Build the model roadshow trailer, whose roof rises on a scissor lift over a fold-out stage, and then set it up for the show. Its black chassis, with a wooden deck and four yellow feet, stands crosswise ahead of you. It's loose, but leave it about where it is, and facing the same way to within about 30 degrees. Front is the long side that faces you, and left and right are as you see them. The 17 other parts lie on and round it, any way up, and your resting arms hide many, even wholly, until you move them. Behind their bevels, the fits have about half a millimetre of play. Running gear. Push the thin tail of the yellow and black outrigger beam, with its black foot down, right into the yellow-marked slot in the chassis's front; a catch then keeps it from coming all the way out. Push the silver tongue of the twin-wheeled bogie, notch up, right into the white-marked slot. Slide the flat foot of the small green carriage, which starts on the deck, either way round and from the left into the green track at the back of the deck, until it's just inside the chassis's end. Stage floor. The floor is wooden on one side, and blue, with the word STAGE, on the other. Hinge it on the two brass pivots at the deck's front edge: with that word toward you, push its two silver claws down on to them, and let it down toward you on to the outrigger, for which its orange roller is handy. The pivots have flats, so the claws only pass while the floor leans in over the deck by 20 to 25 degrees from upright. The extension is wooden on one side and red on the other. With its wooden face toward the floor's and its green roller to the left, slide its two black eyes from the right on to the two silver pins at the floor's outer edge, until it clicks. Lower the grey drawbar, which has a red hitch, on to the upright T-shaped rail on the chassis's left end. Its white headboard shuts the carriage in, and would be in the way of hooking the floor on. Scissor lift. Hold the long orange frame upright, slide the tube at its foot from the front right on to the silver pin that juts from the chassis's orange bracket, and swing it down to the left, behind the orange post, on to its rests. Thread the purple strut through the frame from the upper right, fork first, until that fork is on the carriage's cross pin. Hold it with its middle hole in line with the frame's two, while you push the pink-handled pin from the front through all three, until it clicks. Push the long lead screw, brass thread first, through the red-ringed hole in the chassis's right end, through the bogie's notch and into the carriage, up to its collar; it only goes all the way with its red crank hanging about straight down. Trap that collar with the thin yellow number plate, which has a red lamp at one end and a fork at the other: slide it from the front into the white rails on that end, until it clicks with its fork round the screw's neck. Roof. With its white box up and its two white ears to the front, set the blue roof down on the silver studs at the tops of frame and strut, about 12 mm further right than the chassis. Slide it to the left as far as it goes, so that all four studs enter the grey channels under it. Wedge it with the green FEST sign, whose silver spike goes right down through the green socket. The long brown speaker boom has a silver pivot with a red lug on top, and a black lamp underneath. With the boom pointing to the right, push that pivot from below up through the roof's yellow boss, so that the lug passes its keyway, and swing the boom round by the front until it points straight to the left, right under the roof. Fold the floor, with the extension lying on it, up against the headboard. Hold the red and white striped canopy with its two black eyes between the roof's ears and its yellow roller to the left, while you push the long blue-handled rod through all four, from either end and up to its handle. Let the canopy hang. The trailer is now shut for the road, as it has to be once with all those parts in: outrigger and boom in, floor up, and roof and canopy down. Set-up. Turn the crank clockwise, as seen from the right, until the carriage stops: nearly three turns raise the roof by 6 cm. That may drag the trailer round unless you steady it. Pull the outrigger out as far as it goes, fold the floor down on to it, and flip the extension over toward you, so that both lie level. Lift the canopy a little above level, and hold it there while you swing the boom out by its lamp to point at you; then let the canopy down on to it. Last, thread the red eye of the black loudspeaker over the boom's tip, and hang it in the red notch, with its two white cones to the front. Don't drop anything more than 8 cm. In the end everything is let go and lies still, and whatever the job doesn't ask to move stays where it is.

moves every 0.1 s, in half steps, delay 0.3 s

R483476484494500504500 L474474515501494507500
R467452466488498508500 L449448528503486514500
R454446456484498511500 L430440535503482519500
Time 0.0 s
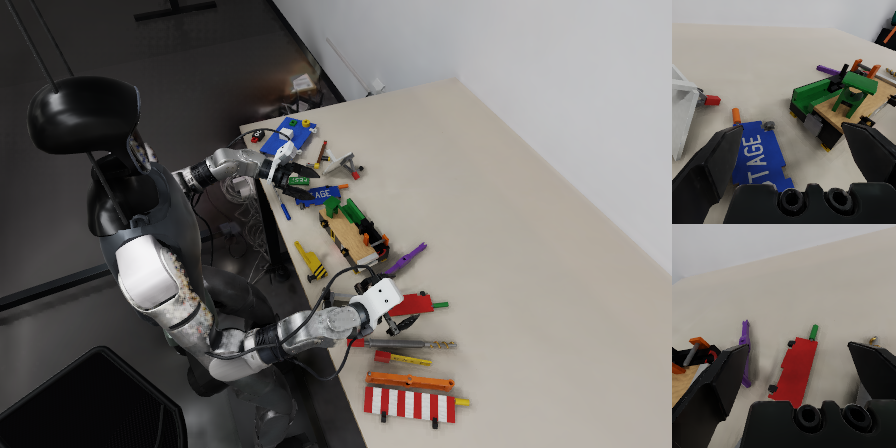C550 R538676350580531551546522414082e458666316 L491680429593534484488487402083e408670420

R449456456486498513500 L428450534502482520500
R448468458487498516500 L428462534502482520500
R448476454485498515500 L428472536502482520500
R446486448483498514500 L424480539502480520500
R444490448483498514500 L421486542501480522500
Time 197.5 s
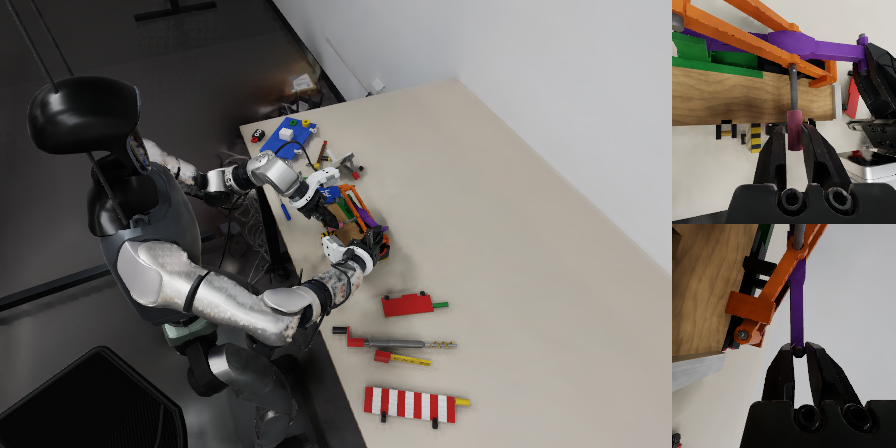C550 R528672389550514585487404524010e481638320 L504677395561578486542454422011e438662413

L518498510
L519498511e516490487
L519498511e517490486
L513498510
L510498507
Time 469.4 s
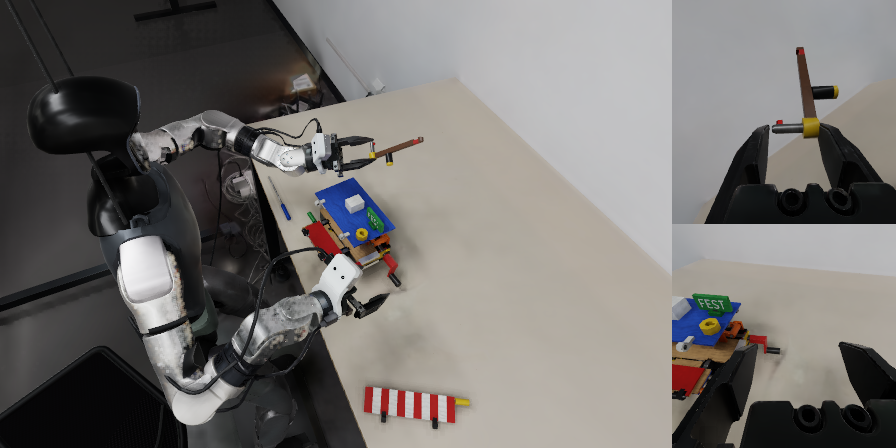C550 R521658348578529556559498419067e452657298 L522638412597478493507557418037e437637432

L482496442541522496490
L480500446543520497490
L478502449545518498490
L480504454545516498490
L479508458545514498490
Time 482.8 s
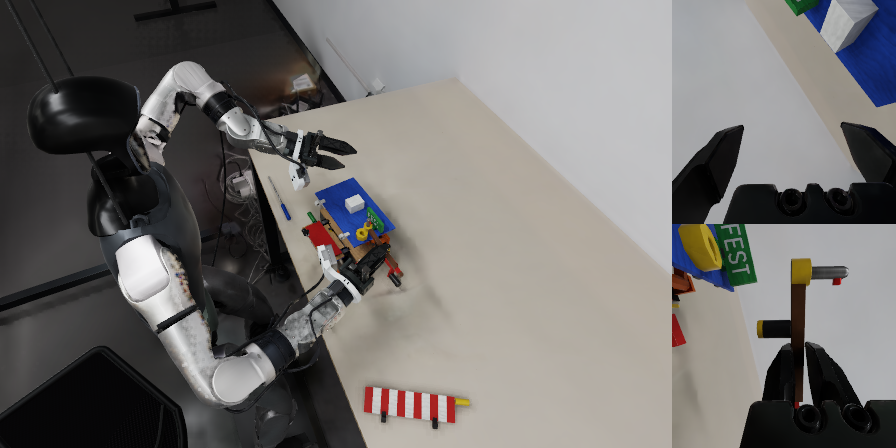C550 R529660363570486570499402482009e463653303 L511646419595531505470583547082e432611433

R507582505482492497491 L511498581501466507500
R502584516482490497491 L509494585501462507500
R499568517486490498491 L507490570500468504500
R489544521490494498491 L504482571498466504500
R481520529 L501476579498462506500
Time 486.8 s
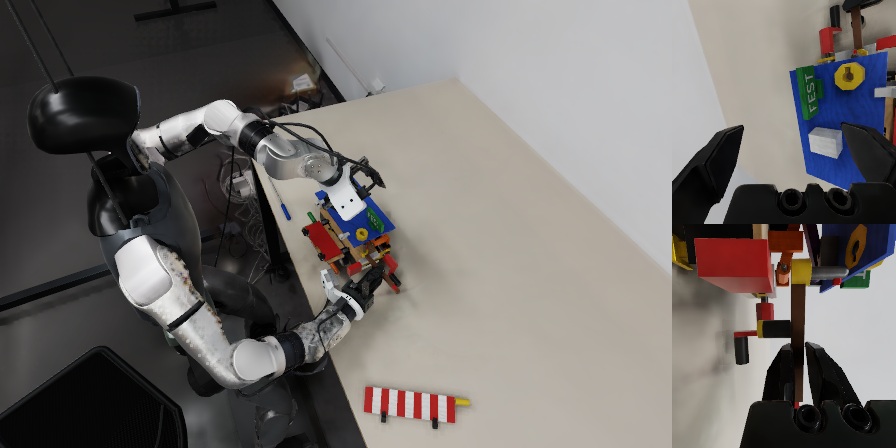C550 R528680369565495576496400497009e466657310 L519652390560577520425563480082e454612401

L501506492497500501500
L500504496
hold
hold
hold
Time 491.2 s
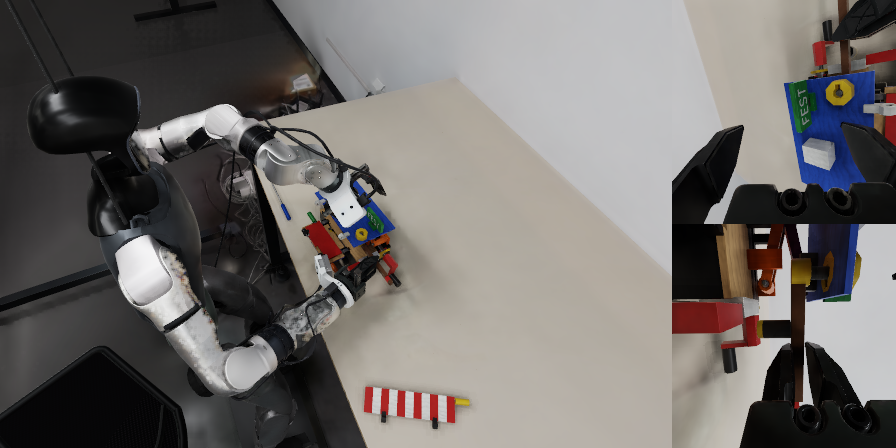C550 R526675371571497571498400498009e463658307 L519654388560578518425563479082e454613399

R500494500
R500488500
R500484500
R500484500501500503491
R500490500
R498494499
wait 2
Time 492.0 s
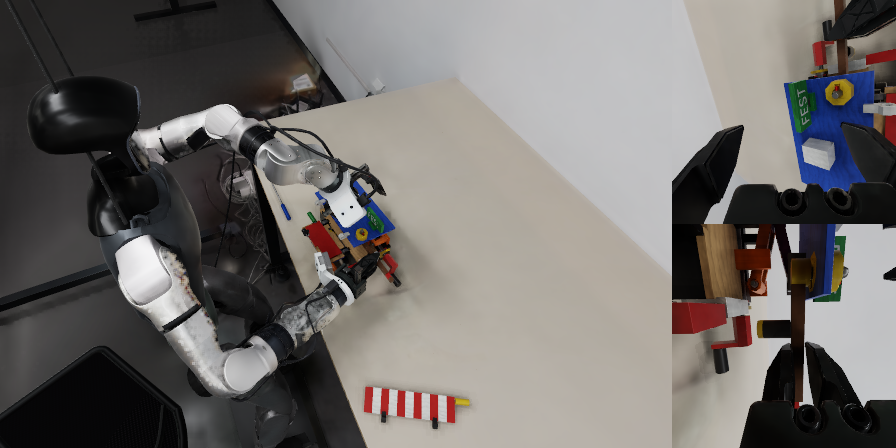C550 R526672371571497571499400497009e463657307 L519654388560578518425563479082e454613399

hold
hold
R495498496499516497491
R489498491499530497491
R482494490497540497491
R481494489497542497491
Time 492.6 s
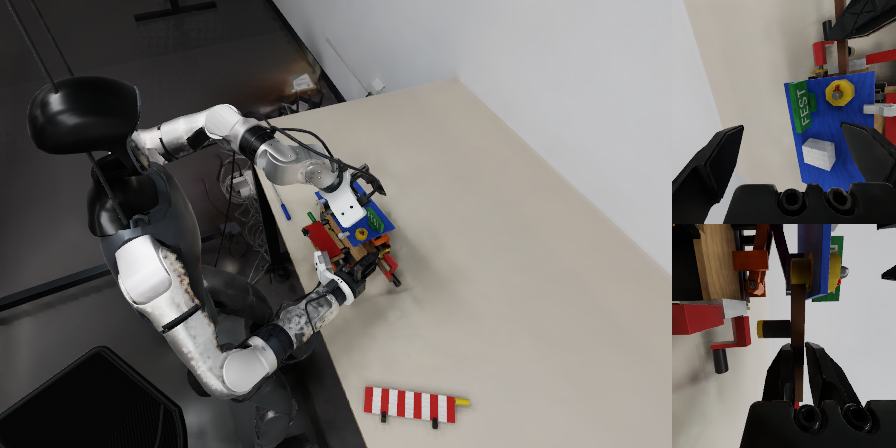C550 R525672371572498569500400497009e462659307 L519654388560578518425563479082e454613399

R482494492497540497491
R482494492497536497491
R483494495495528496491
R482494497495528496491
R481494498497530497491
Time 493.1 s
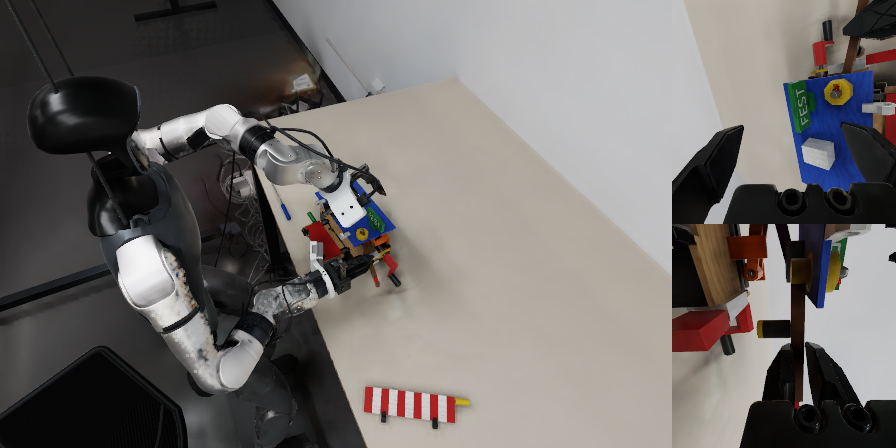C550 R522672369590499545500400497009e457665312 L519654388560578518425563479082e454613399

R483494499497526497491
R488494502496514494491
R493494501496506494491
R497494503
R497494503
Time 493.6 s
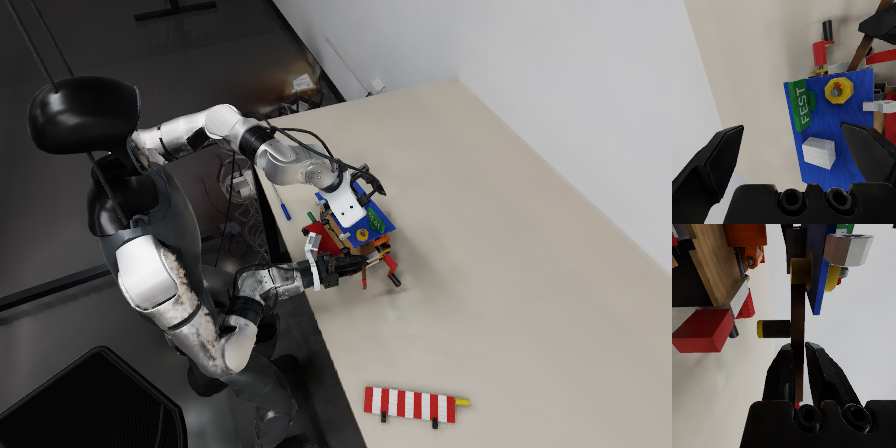C550 R519672368597500526500400499009e455669319 L519654388560578518425563479082e454613399

R497494503
R496494505
R497494503
R498496504
R498496504
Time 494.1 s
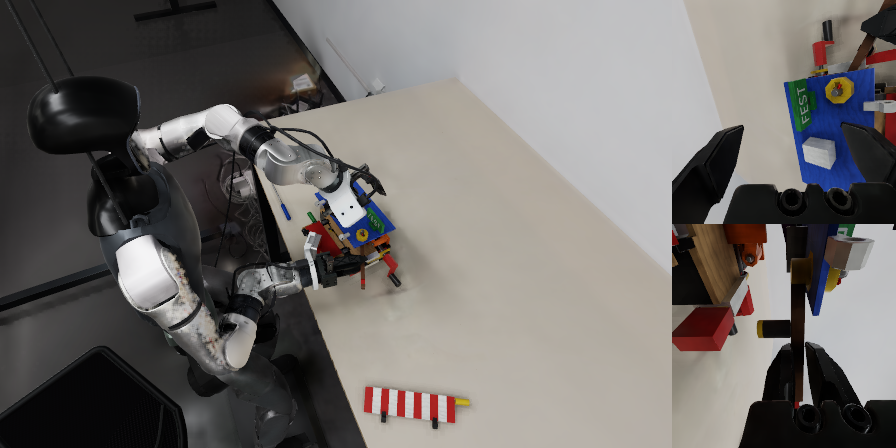C550 R519672367597499525499400499009e455669320 L519654388560578518425563479082e454613399

R498498504
R498498504
hold
hold
hold
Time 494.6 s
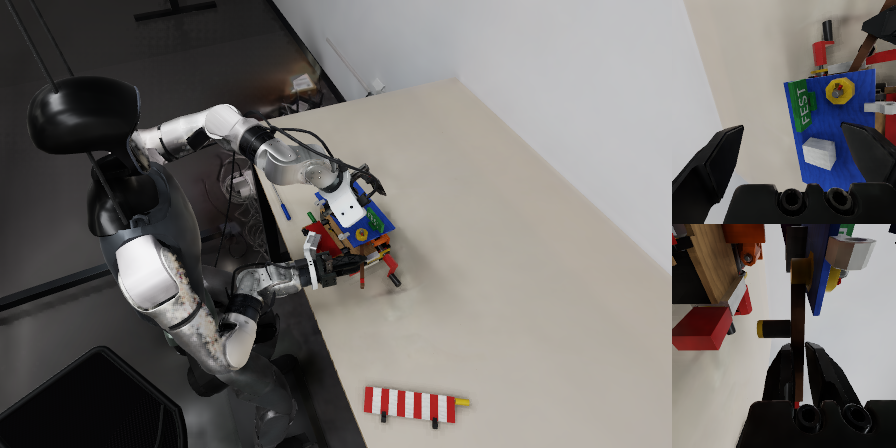C550 R519672367597498525498400500009e455669320 L519654388560578518425563479082e454613399

hold
hold
R499500502500498500514
R500500500500498500512
R500500500500500500509
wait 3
R489504495
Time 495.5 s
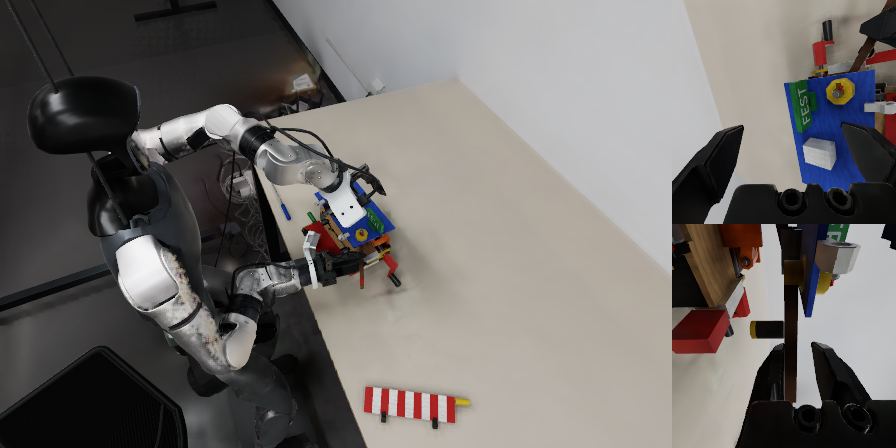C550 R519671368597497526497400499020e455669320 L519654388560578518425563479082e454613399

R478504495
R473502493
R480502496
R483502495
R483502495
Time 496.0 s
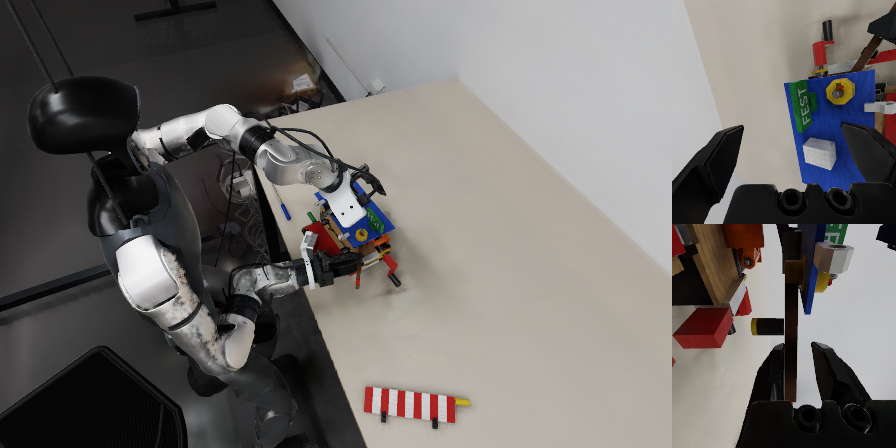C550 R516671367597497525497400500020e454670320 L519654388560578518425563479082e454613399

R481502494
R481502494
R481504494
R485504495
R491504496
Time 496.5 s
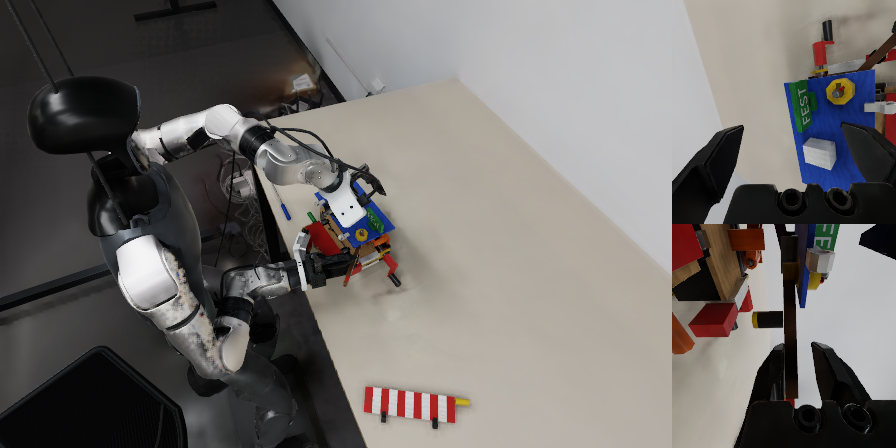C550 R513671367597497525497400500020e453670319 L519654388560578518425563479082e454613399

R494504498
R496504498
R496504498
R496504498
R496504498
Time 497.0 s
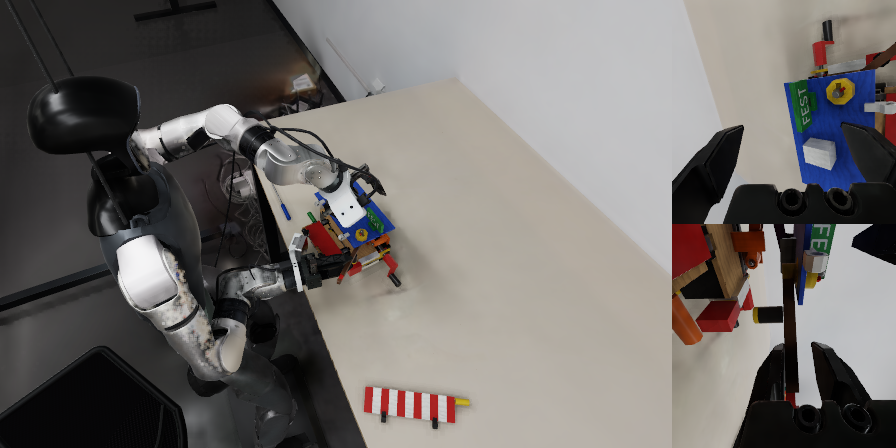C550 R512671366597497525497400500020e452670318 L519654388560578518425563479082e454613399

hold
hold
hold
hold
L494504489484502506500
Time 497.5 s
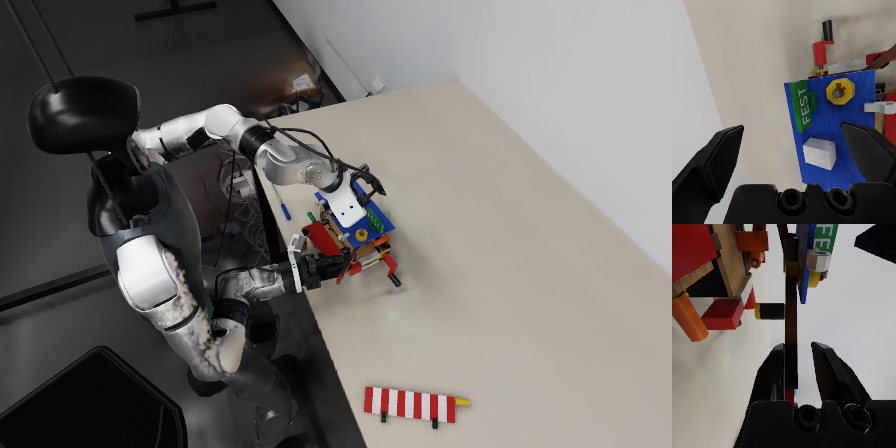C550 R511671366597498525498400500020e452670318 L519654388560578518425563479082e454613400

L488508477469504511500
L483510464457506514500
L482508457455508513500
L482504457453508512500
L481500459453506512500
L483496460452506510500
L483492460453506508500
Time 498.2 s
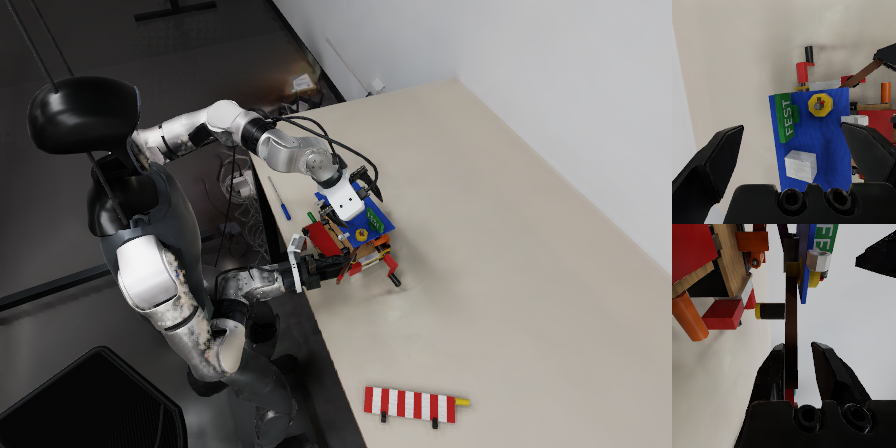C550 R511672366597498525498400500020e452670318 L516656384553585496420549465082e454614405

L485488465452504505500
L486484468451502503500
Re489504500 L487480475450500500500
Re489504500 L488476477450498500500
R510484502498496506500 L491474481460498498500
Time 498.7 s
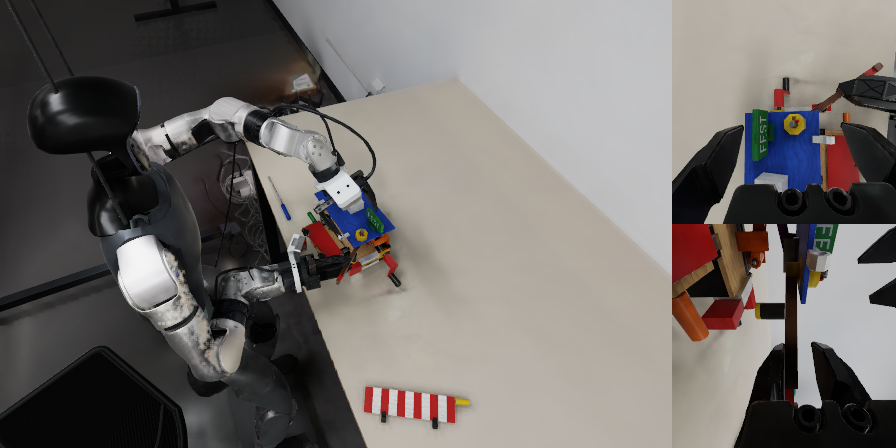C550 R511672366597498525498400500020e452670318 L513656380548582468418529452082e452618413

R517474505494494508500 L495476482471500496500
R515468506496492509500 L496478485480502496500
R509474508497494507500 L496482485484502497500
R508474506498494506500 L497482488486502498500
R508474506498496504500 L497484488488502497500
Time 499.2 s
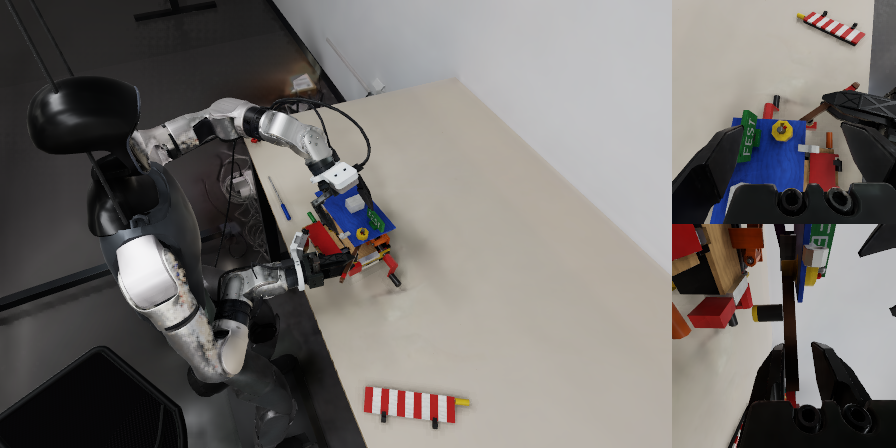C550 R513669366596503528502400503020e454669317 L512655380550572451420516442082e450622420

R509470508500496500500 L496484489488502497500
R509468508501496498500 L497486488488502497500
R510462511500494496500 L497486488488502497500
R509460510501494494500 L497484486490502498500
R507462509502496490500 L497486488492502499500
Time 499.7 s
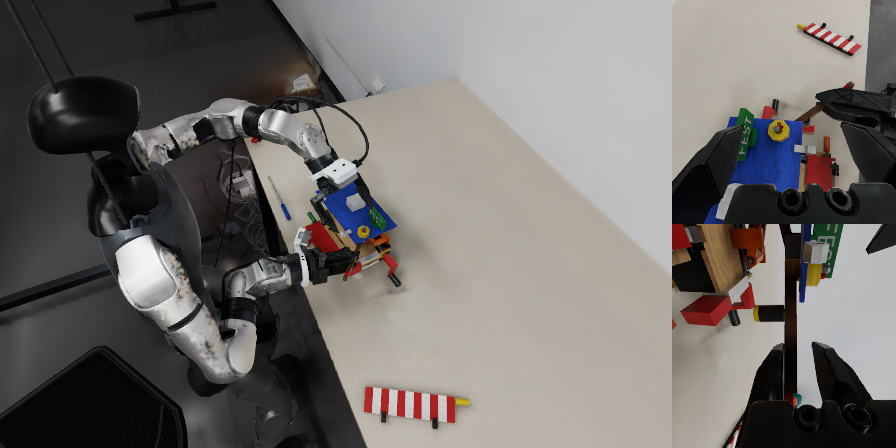C550 R514668366595512529511401506021e458666315 L512654380551568448421513440082e449624421

R506462511506496487500 L496486485494504498500
R506462511506496485500 L497488486494504498500
R506464511506496487500 L497488488
R506464511506496487500 L498490490
R507466509506498487500e498504504 L497494492
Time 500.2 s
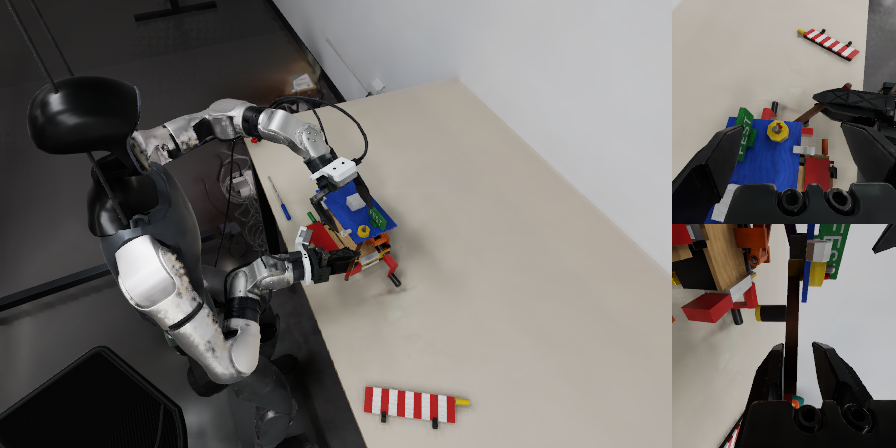C550 R515668366594516530514401509021e460665315 L512654380551567446421511439082e448624422

R503474508505498489500e496504505 L500498496
R502480505502498490500
R498496504
hold
hold
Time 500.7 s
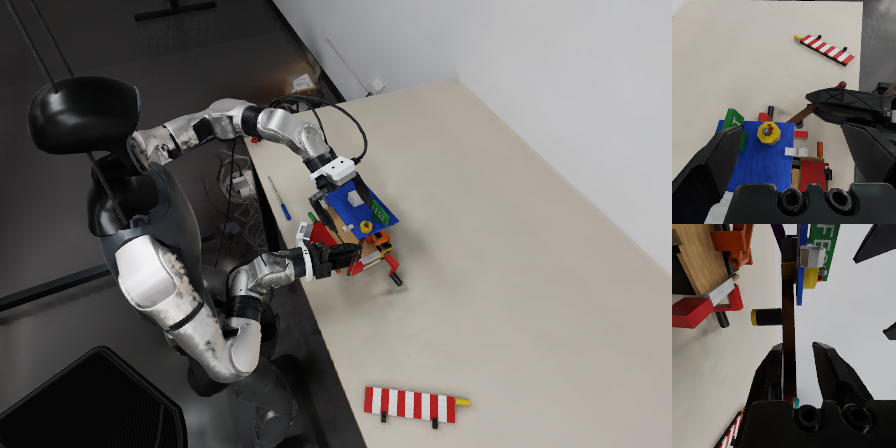C550 R516663367595510531508401506022e460665315 L511652379551565444421511440082e448624422

R510494502491496511477 L497496512487492501500
R519488502481492524477 L496490524472486499500
R526486496478492532488 L495488541462478497500
R524496489476496535490 L496484544461478494500
R524510480475500537490 L492482549465476491500
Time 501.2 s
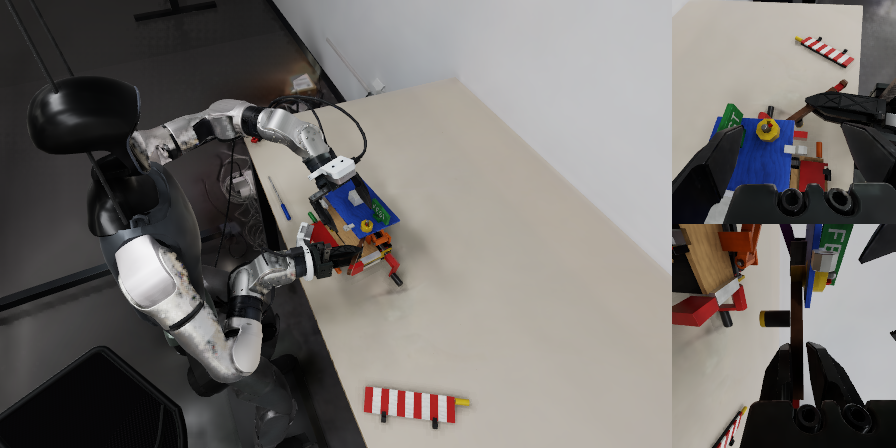C550 R517663368593518533514402513010e463662315 L511653381553562442424506436082e446626424

R526520470473506538489 L492482560467472490500
R524530460475508543490 L488488567471468492500
R523538453476512546487 L485490570475468492500
R517540451481514540486 L488488547483478493500
R515546445483516540485 L486490548488478493500
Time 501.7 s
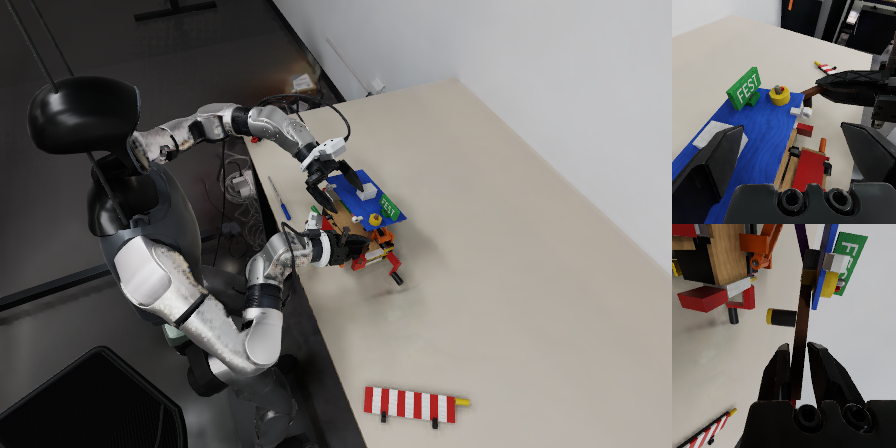C550 R521661370583543536532411533014e472653314 L509654397570544443442488419082e435634434

R513550440480516546484 L481498555488476493500
R509554439479518548484 L480502561489474495500
R504556436483520549483 L477498558492474494500
R500558435484520552482 L473500562493472495500
R498554440487516551480 L469504561495472496500
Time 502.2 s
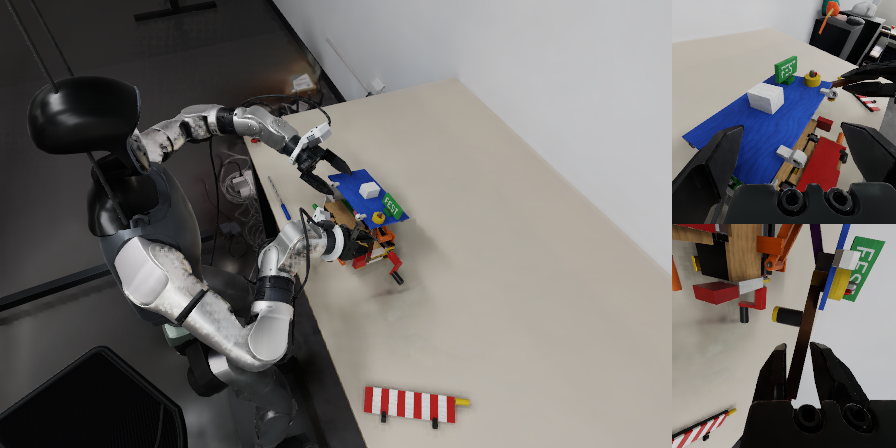C550 R522662370574556536542419541018e475648314 L505655409580538454457482411082e425638438

R492530464496508544484 L467500560499472493500
R481532468497506547487 L462500562501472494500
R479532469497506547487 L462500562502472494500
R473532471498502549487e502474486 L459500561504472495500
R466530472500500550490e501472483 L454500561506472496500
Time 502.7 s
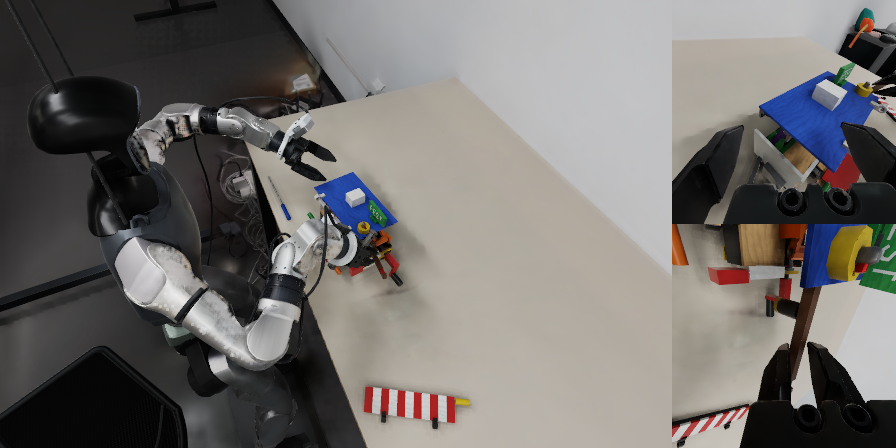C550 R523666365560574531560433544013e476644313 L498658423589536472478481404082e413638441

R461530474500498550490 L453498558508472497500
R456530476500496550490 L450494555511474496500
R450530479497494551490 L451490548512474497500
R448530480498492549490 L455490544512478497500
R451530481497494542490e497482488 L474488526509486495500
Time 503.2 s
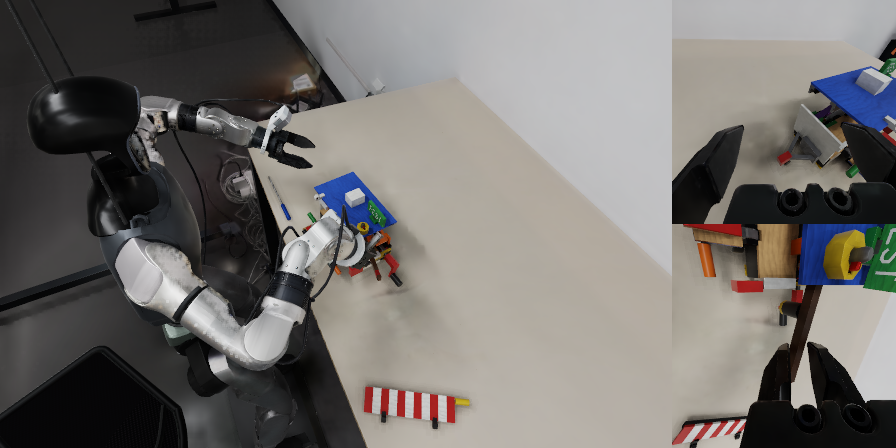C550 R520666365544582537569443545013e477640311 L487660437593536494499486401082e401633441

R461536485496496535490e498486490 L477490523508488497500
R465544489493498532490 L476492520510488498500
R469548491494500530490 L473494523509488500500
R472544490494500528490 L478496516507490499500
R472540490495500526490 L481498514506492501500
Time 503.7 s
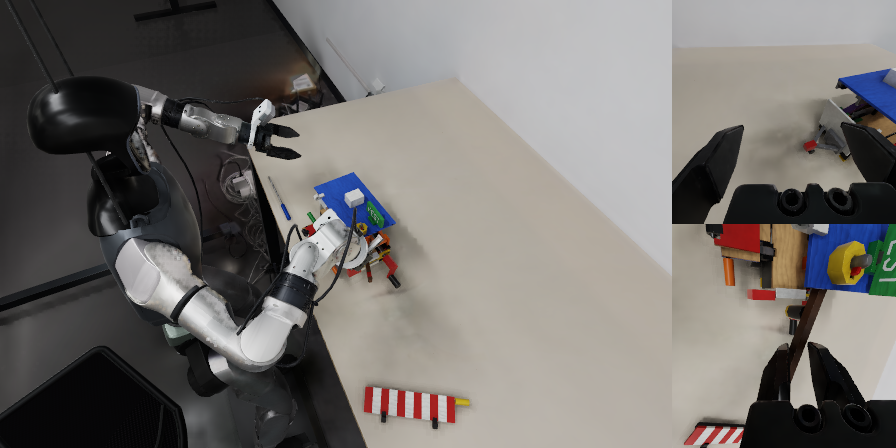C550 R518667364533585540573450547014e477638310 L480658444593534509512495401082e395626439

R474540491495500526490 L482502512506494502500
R474538491496502524490 L482504512506494502500
R474538491494502524490e501498498 L482506512503492503500
R473536493495502522490e501496498 L480506511504492502500
R471532492496500524490 L485506509503494503500
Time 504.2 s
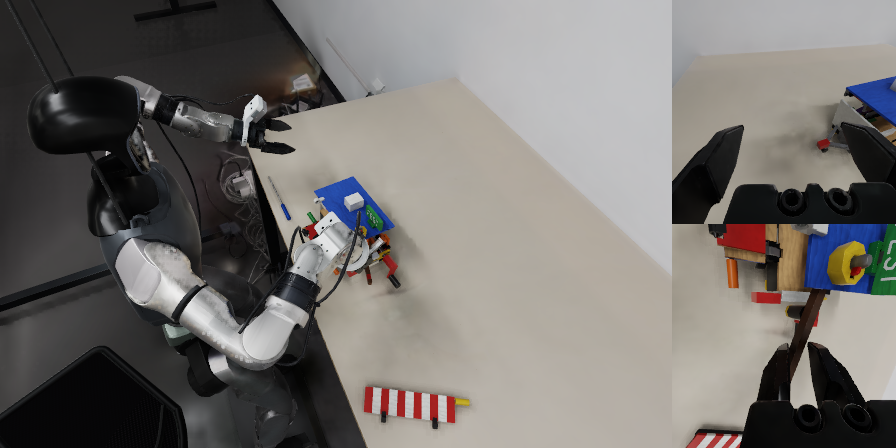C550 R518670365531587540574452548014e477638311 L476656447593532516517499401082e393621438

R471530492496502524490 L491508507
R473526493497500523490 L494510504
R473524493497500523490 L494510504
R473524493497500523490 L494510504
R471524492497502523490 L494510504
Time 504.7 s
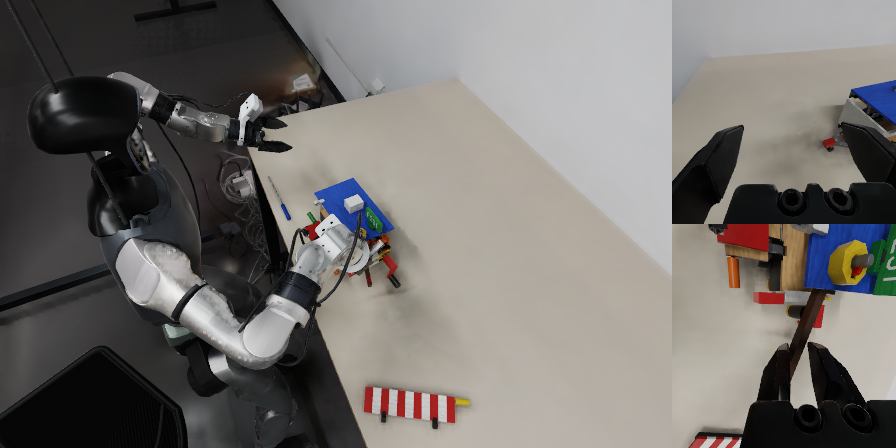C550 R518672365530587539574453548013e477638311 L475656448593531519520501402082e393619438

R474522491498500521490 L494510504
R477518492497500516490 L495506502
R481516494497498512490
R483516493495498511490
R483516493496498509490
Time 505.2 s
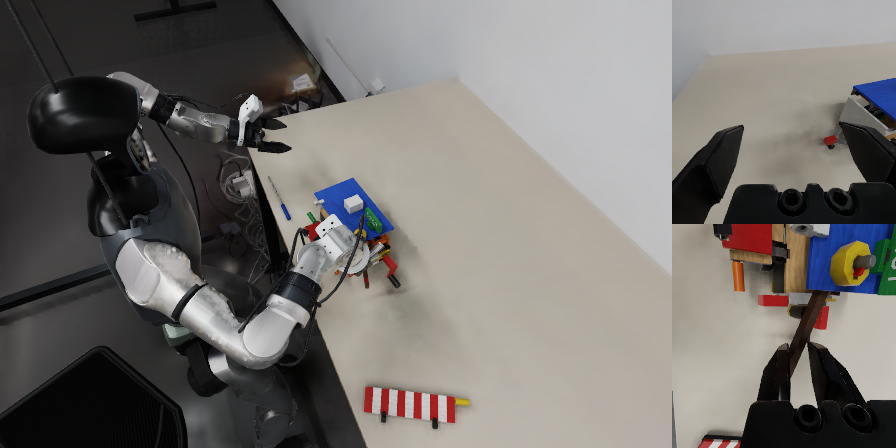C550 R517673365527588540577456546013e477638311 L474657448592533519520501402082e393619438

R483516493496498509490
R483516493496498509490
R483516493496498509490
R483516493496498509490
R483516493496498509490
R485514494496498509490
R485514494496498509490
R485514494496498509490
R475518493495498511490
R466522494494496515490
R459524495494496515490
R452528495493494517490
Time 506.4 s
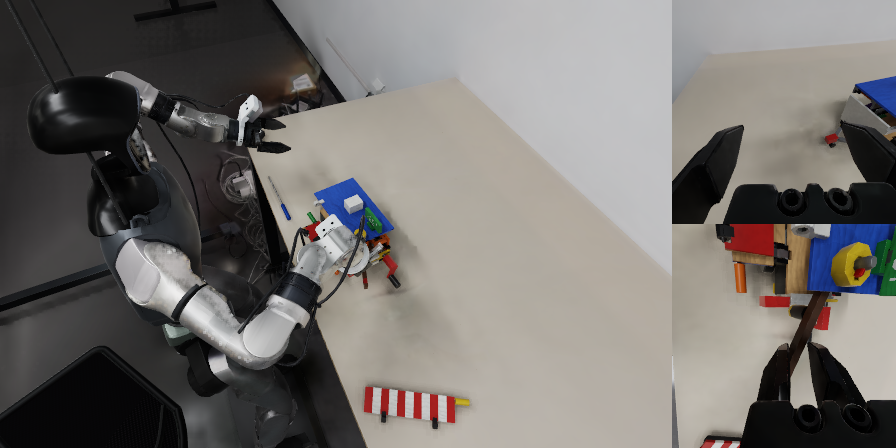C550 R517673365527588540577456546013e477638311 L474657449592533520520501402082e393619437

R440528502492494518490
R431528509492492518490
R422528519493492517490
R415528531493486517490
R409530544495484517490
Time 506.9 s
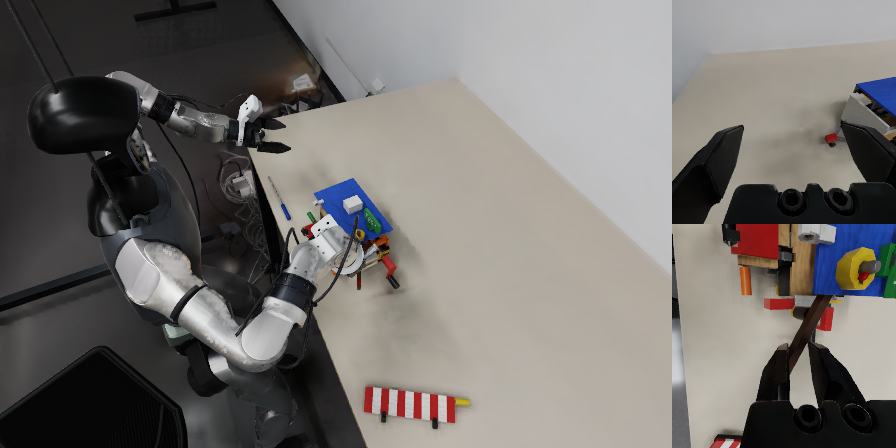C550 R513673364528588537580457542014e477638310 L474657449592533520520501402082e393619437

R405530553495480515490
R408530567497476516490
R414528574499474517490
R425528563498474519490e513508545
R437526555497476516490e510506542
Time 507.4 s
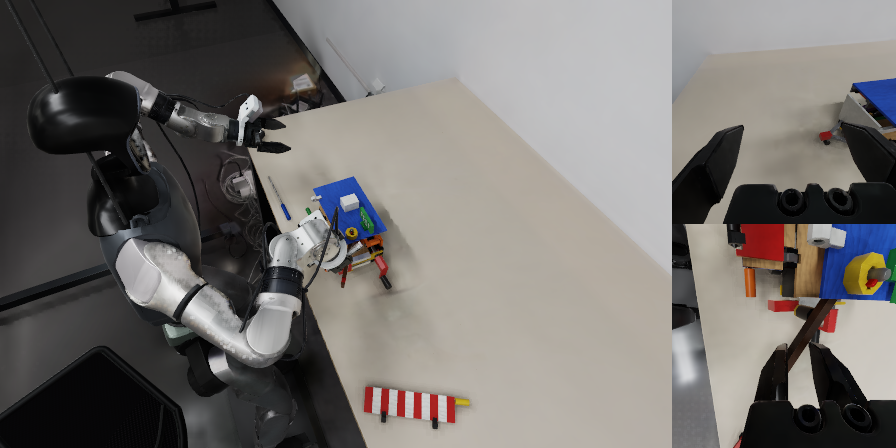C550 R506674369530589534582457539016e478639314 L474657449592533520520501402082e393619437

R441528551497476516490
R445526552497478516490
R447526551498476514490
R449526541499478513490
R452526540499478513490
